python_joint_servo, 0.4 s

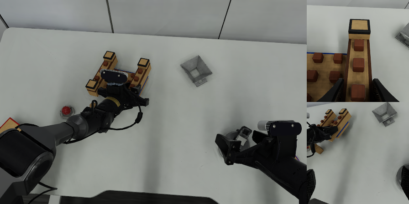R joints 8 52 -45 31 46 -13, 245 -189 284, 62 47 -63, 26 -88 -39, 99. L joints -28 114 -56 -14 -19 -3, 449 88 83, 75 -31 -58, -25 -95 19, 31. Camera 28 -14 943, 40 4 -92, 9 -100 0
right.servo_j([0.134, 0.916, -0.790, 0.543, 0.796, -0.219])
right.gripper.move(0.099)
left.servo_j([-0.487, 1.996, -0.978, -0.241, -0.332, -0.047])
left.gripper.move(0.031)

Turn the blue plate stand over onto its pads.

right.servo_j([0.276, 1.030, -0.857, 0.747, 0.772, -0.296])
left.servo_j([-0.458, 1.861, -1.034, -0.342, -0.231, -0.108])
left.gripper.move(0.000)
